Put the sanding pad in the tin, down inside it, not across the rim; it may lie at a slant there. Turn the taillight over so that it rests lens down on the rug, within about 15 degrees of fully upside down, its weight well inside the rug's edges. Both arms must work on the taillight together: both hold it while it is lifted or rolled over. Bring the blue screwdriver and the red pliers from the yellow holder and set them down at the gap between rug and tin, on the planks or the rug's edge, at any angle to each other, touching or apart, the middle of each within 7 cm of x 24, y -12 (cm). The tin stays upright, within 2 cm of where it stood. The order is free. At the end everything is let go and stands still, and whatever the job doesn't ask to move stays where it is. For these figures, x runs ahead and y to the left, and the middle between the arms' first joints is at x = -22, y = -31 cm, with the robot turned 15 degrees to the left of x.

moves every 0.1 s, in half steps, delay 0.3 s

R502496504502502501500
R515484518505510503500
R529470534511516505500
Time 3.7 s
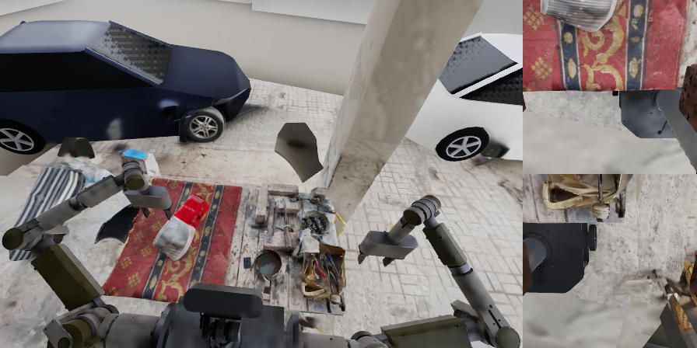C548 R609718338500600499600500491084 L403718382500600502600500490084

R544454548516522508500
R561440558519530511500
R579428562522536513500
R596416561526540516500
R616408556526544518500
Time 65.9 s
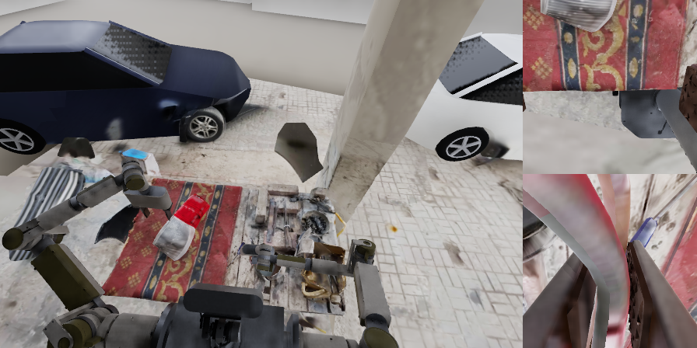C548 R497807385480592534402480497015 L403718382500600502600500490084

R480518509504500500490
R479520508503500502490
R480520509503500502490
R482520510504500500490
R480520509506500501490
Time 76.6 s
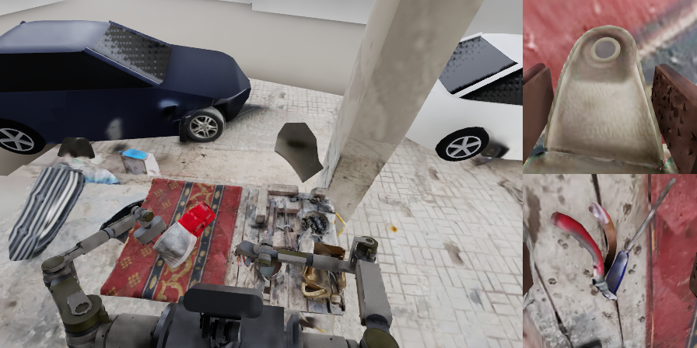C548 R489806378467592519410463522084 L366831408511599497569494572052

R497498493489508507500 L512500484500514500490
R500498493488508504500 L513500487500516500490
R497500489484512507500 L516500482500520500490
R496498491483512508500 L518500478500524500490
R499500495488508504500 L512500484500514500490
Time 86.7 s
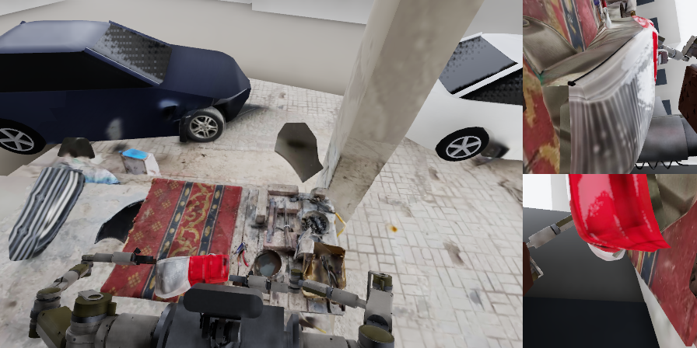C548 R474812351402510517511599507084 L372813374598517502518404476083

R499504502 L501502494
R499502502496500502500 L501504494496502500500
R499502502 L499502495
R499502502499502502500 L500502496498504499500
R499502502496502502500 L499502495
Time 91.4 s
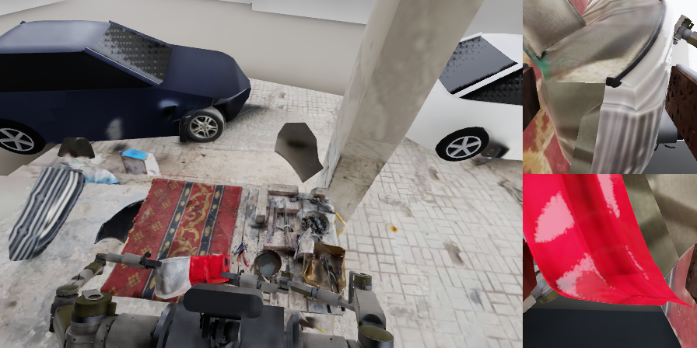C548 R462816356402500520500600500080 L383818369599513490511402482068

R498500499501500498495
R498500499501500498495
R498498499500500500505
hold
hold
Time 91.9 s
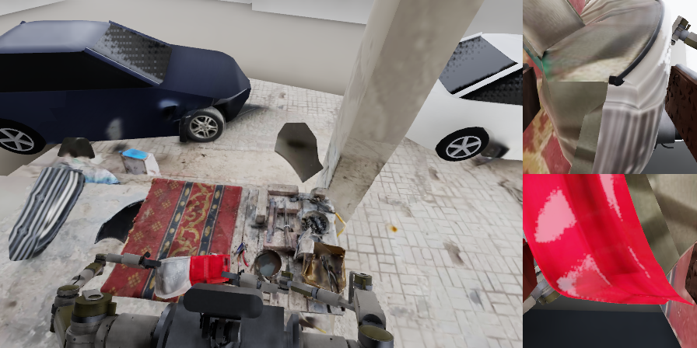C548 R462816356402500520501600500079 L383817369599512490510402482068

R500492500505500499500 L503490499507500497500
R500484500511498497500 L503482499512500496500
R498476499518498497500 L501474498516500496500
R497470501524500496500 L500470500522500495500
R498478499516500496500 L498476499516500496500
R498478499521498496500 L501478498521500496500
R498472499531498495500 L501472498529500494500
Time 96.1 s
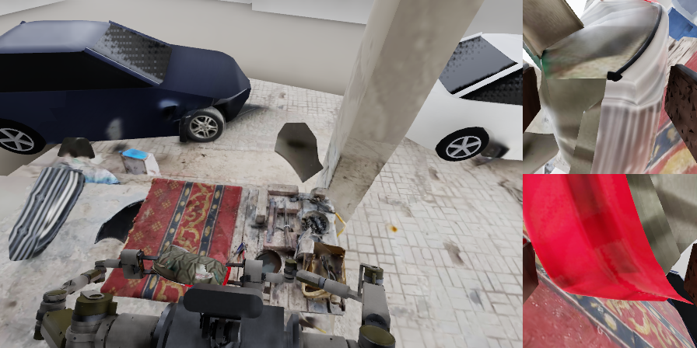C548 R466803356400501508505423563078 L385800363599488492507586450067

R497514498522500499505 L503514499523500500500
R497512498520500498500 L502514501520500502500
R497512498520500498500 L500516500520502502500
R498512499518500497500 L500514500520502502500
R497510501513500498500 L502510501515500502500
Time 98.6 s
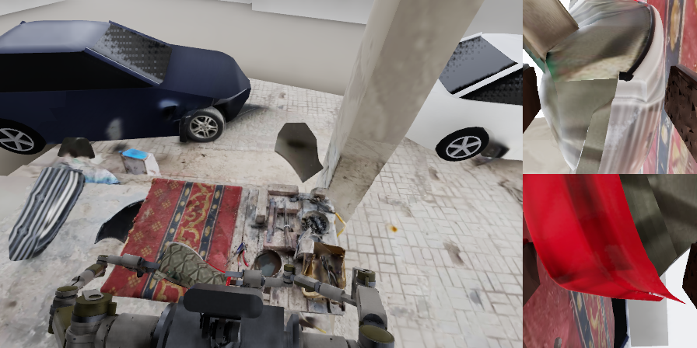C548 R466816355400503509498401512076 L385812363599503483498600506067

hold
hold
hold
R497496498
R498498499
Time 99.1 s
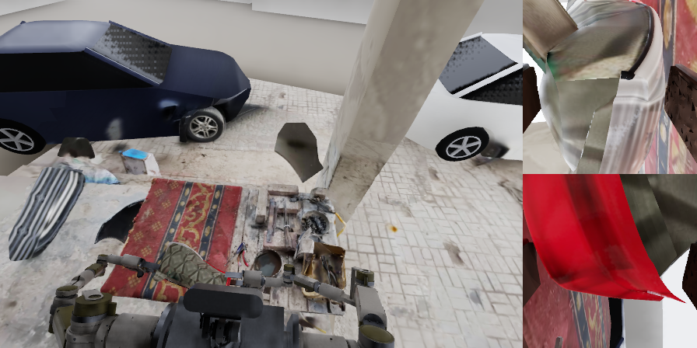C548 R466817355400503508498400508076 L385813363598505483497600509067

R498498499500500500514 L501500498500500500517
R498498499500500500509 L501500498500500500517
R498496499 L500500500500500500506
hold
hold
hold
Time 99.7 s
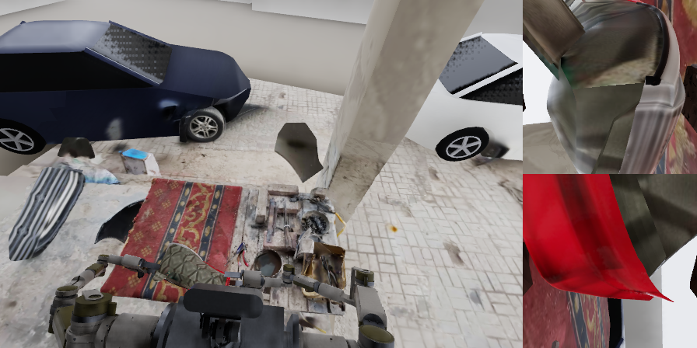C548 R466816354400502508498400509084 L385813362598505482496600509084

R500506500499500495500 L500506500500500507500
R500510500500500488500 L500512500503500514500
R500512500499500483500 L497518498504500521500
R500514500499500478500 L496524500505500526500
R505514499500500481500 L491520499506500525500
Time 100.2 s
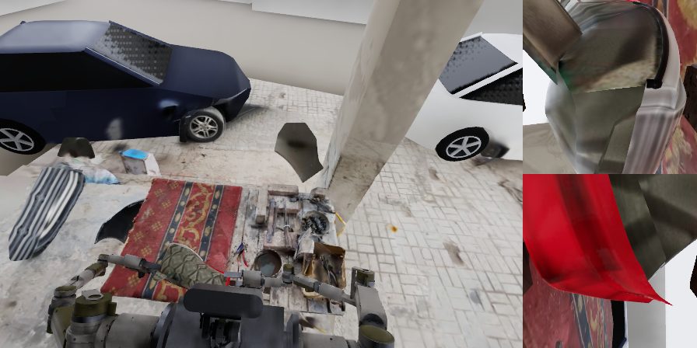C548 R465817354401507508494401509085 L386815362598510482491599510084

R508508498499500486500 L488514500504500521500
R519506500501500491500 L479506504501500510500
R526500499 L474500505
R531502500 L471502506
R532502498 L471502506
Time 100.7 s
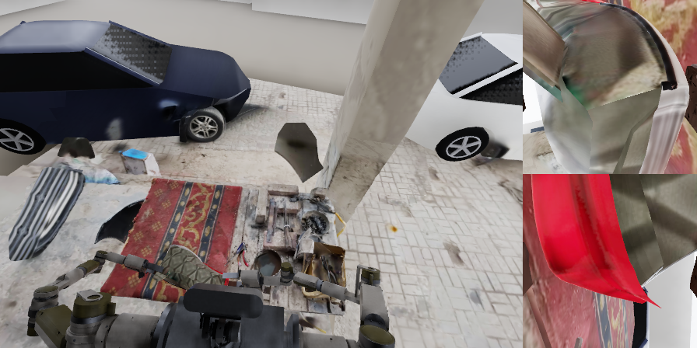C548 R466819354402520508481403511085 L384819363594528483474596514084

R528502500 L475502506
R526498499 L478498505
R527494498 L474494505
R526494499 L474494505
R525490501 L478490505
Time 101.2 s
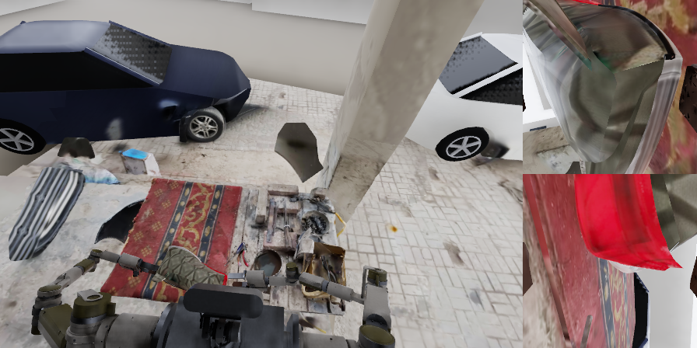C548 R473819353403521508480403511085 L377819364594528483474596514084

R523484500 L481484505
R523482500 L478482505
R516488500 L484488504
R512486500 L489486503
R510478499 L490478501
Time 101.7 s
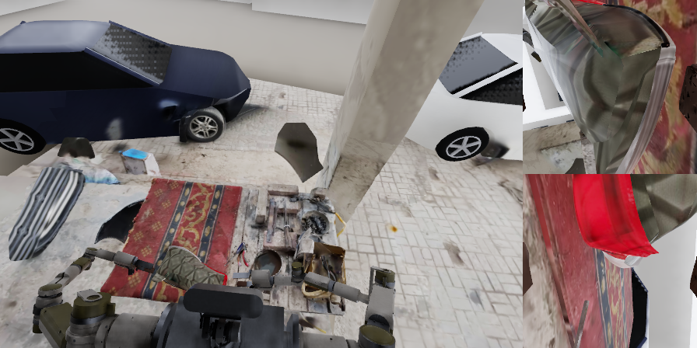C548 R479815353402521507480403511085 L371815365595528483474596514084

R512474500 L487474502
R513474501 L487474502
R511482502 L492482502
R507482500 L492482502
R507476500 L495476501
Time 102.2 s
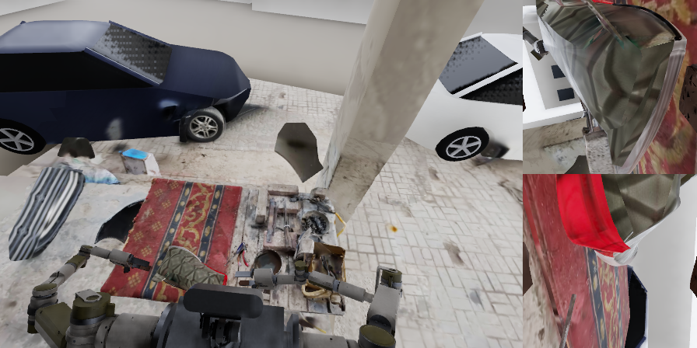C548 R482809353402521507480403511085 L368810366594528483474596514084

R507472500 L495472501
R506472501 L493472500
R506472501 L492472502
R506478501 L493476503
R504490500 L496490500
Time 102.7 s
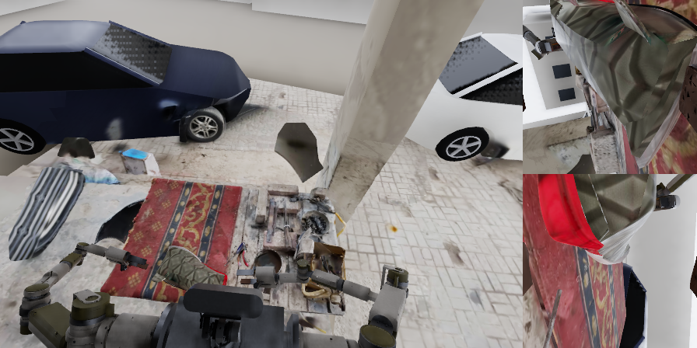C548 R483804352402521507480403511085 L367804366595528483474596514084

hold
hold
hold
hold
hold
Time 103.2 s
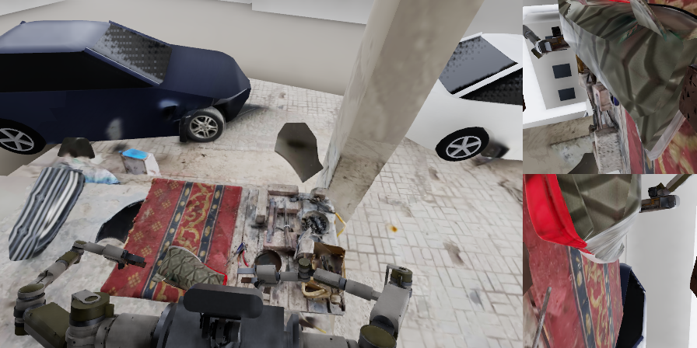C548 R484800353402521507480403511085 L366800366595528483474596514084

hold
hold
hold
hold
hold
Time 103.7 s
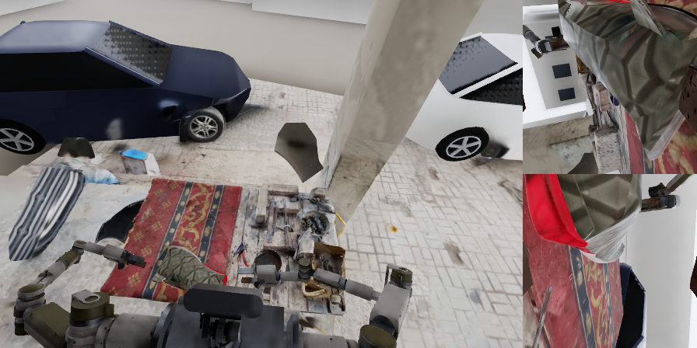C548 R484800353402521508480403511085 L366800366594528483474596514084

hold
hold
hold
hold
hold
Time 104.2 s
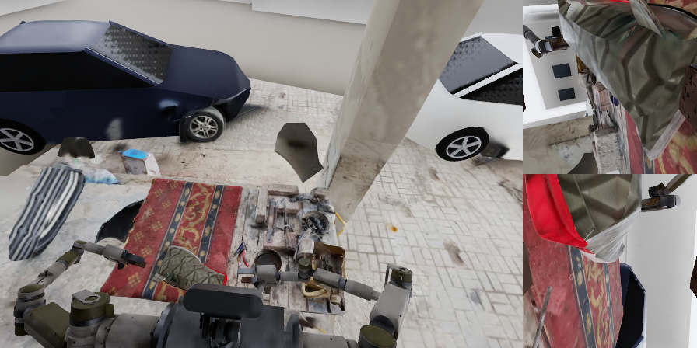C548 R484800353402521508480403511085 L366800366594528483474596514084

done
